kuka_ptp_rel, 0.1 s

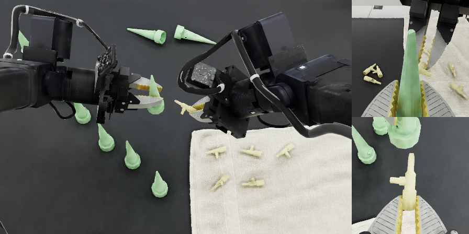R joints 24 91 54 -21 -30 -42, 312 -39 138, 23 64 -73, 95 -31 4, 8. L joints -8 107 58 -9 73 55, 332 34 166, -3 -97 -26, -100 2 2, 17. Camera -15 1 716, 48 0 -88, -4 -100 -2

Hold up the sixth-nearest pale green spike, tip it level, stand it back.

R: PTP_REL {A1 1.73, A2 0.47, A3 2.30, A4 -3.77, A5 2.78, A6 3.55}
R: GRIP(0.0)
L: GRIP(0.0)
